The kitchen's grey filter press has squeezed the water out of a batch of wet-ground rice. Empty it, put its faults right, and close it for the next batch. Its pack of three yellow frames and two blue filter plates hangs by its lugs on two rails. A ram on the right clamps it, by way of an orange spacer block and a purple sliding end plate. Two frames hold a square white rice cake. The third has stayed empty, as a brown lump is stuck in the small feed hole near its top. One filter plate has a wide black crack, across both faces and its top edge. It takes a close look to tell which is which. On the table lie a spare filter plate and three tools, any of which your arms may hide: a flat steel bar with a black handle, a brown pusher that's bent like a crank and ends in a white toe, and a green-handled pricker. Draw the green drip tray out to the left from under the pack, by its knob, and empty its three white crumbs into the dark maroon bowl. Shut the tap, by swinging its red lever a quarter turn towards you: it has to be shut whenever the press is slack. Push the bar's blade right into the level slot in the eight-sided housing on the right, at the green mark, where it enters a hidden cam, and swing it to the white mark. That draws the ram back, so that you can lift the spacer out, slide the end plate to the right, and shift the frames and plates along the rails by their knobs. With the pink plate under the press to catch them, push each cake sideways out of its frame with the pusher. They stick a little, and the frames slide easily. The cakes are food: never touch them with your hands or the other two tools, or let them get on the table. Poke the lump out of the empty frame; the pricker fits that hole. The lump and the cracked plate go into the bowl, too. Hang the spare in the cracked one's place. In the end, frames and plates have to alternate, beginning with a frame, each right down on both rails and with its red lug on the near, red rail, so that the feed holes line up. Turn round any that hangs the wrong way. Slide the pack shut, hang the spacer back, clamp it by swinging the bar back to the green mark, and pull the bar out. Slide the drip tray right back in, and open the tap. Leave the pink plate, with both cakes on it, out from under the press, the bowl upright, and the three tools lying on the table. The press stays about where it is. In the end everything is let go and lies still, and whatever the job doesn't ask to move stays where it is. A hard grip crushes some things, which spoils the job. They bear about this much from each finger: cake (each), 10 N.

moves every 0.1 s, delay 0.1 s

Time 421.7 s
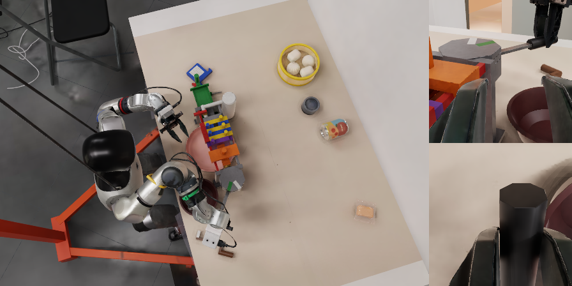C572 R501824286500599511406496535018e471762310 L472803351560494420420500440027e400820385

R500500500
hold
hold
R499497494501498498490
R499495487501497497490
R499495487500498497490
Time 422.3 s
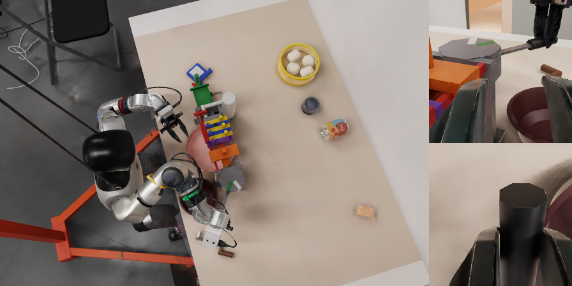C572 R501824285502599513405498532018e471762310 L472803351560494420420500440027e400820385

R499497491
R499499497
R499499498
R499499498
R499499498
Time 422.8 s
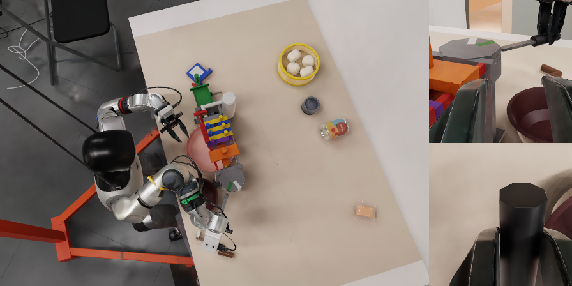C572 R501824283503599512405499532018e471761308 L472803351560494420420500440027e400820385

R499499498
hold
hold
hold
hold
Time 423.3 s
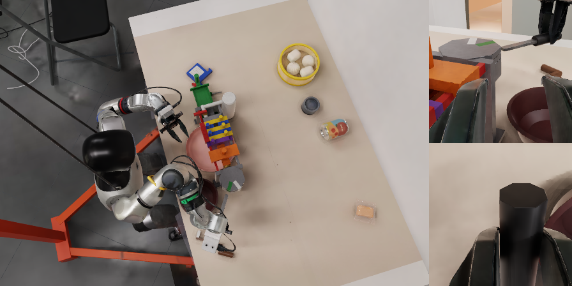C572 R501823282503599512405499532018e471761308 L472803351560494420420500440027e400820385

R501498502
R502496505501500500490
R502497504
R501499504
R501501503
R500501502
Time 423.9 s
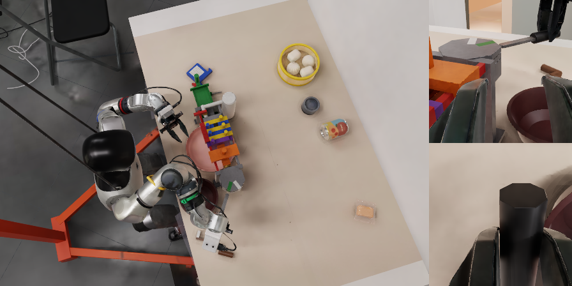C572 R502822283503599512405499532018e471761309 L472803351560494420420500440027e400820385

R500501502
R500500502
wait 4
R501500503
R502500506
R503500507
R503500507
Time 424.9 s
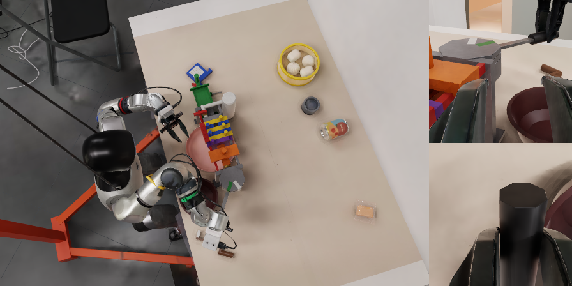C572 R502823285503599512405499531018e470761310 L472803351560494420420500440027e400820385

R503500507
R503500507
R503500507
R504499508501499500490
R503499507
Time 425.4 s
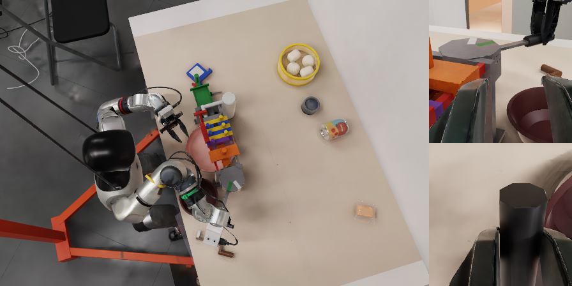C572 R502823288502599512405498532018e470761311 L472803351560494420420500440027e400820385

R504499508
R504499509
R504498507
R502499504
R502499502e500504503
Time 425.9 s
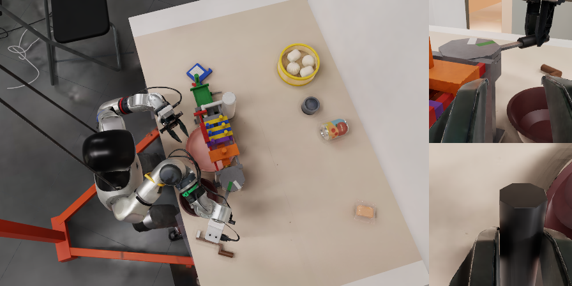C572 R503823291502599513405497532018e469762313 L472803351560494420420500440027e400820385

R502498501
R501498500
R501498499
R500500500
hold
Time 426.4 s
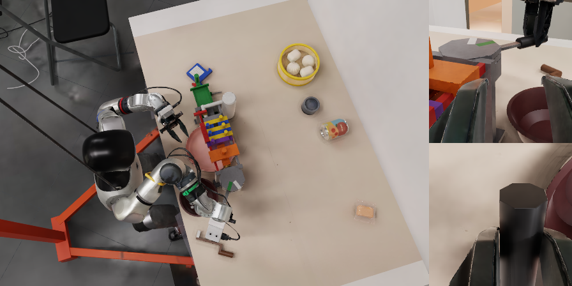C572 R504823291502599513405498531018e469763313 L472803351560494420420500440027e400820385

hold
hold
hold
R501500502
R503500505
R504501508501499500490
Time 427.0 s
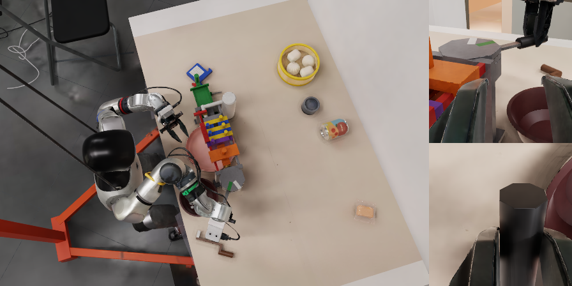C572 R504823291502599513405498532018e469763314 L472803351560494420420500440027e400820385

R506501510
R505501510501498499490
R504501509
R503501509500499500504
R503501508
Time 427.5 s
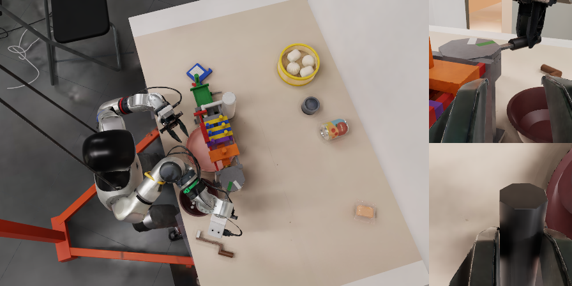C572 R506823295503599513404499529018e469764314 L472803351560494420420500440027e400820385

R501501505
R500501503
R507501500498492501500
R513501498495485501500
R521501498491475501500
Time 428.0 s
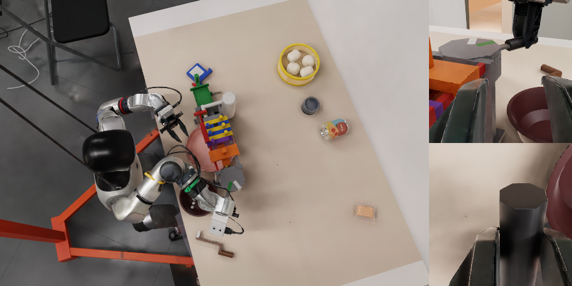C572 R507823295500599512403497524018e470765314 L472803351560494420420500440027e400820385

R526501499488471500500
R528500501488469499500
R528501503488469499500
R528500506488469497500
R528500509488468496500
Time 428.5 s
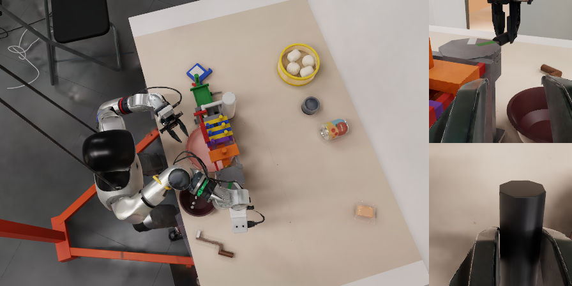C572 R518823295499600494402498481018e475770309 L472803351560494420420500440027e400820385

R527499512489468495500
R526500514489468495500
R523500516491471494500
R520501516492474494500
R516501515494478495500
